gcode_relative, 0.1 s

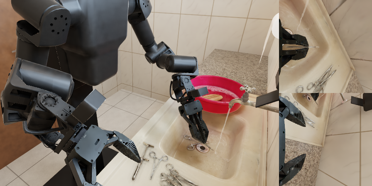R 372 -335 306, 77 22 -60, 25 -97 -2, 95. L 442 60 140, 58 -32 -75, -58 -80 -10, 5. Camera 496 -549 675, -44 75 -49, 86 50 0

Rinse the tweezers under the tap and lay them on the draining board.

T2 G91 G1 X-7.0 Y-13.0 Z3.2 A0.3 B0.8 C-1.7 S0.0
